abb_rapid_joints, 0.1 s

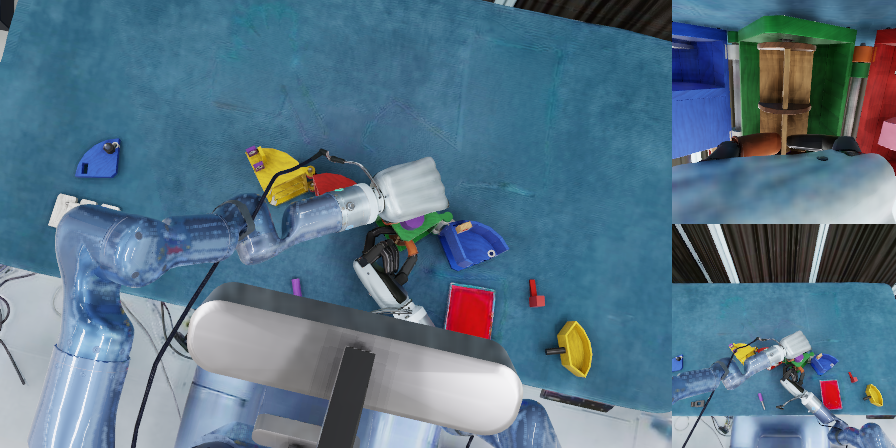R joints 40 -123 -4 -40 -96 80 252, 416 -73 95, 96 -28 -1, 28 96 -5, 3, tips 5 105 99, -7 112 129, -13 79 74, -29 85 66, -47 88 59. L joints -94 -84 4 -78 57 34 9, 435 -77 153, -16 -11 -98, 51 -86 1, 40, tips -1 98 118, 14 135 136, 23 76 92, 36 81 76, 55 87 71. Camera 216 -5 1103, 18 4 -98, 23 -97 0
T_ROB_R: MoveAbsJ [39.9,-123.2,-3.5,-40.4,-96.4,80.0,252.3], vmax, fine, tool0;
T_ROB_R: g_MoveTo 3.4;
T_ROB_R: Set_thumb [4.6,104.8,99.1];
T_ROB_R: Set_index [-7.3,112.4,129.2];
T_ROB_R: Set_middle [-12.9,78.7,73.8];
T_ROB_R: Set_ring [-28.9,84.6,65.7];
T_ROB_R: Set_little [-46.6,87.7,59.0];
T_ROB_L: MoveAbsJ [-94.5,-84.5,4.2,-77.8,56.6,33.5,8.7], vmax, fine, tool0;
T_ROB_L: g_MoveTo 39.9;
T_ROB_L: Set_thumb [-1.0,98.0,118.1];
T_ROB_L: Set_index [14.4,134.9,135.5];
T_ROB_L: Set_middle [22.9,76.0,91.5];
T_ROB_L: Set_ring [36.4,81.4,75.6];
T_ROB_L: Set_little [54.8,87.2,71.4];

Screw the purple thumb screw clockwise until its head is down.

T_ROB_R: g_MoveTo 0.0;
T_ROB_R: Set_thumb [4.5,104.6,99.9];
T_ROB_R: Set_index [-7.4,112.8,129.4];
T_ROB_R: Set_little [-46.6,87.7,58.8];
T_ROB_L: MoveAbsJ [-103.2,-85.4,7.8,-88.4,24.1,43.5,26.6], vmax, fine, tool0;
T_ROB_L: g_MoveTo 47.5;
T_ROB_L: Set_thumb [-1.2,98.7,117.3];
T_ROB_L: Set_middle [22.8,76.0,91.5];
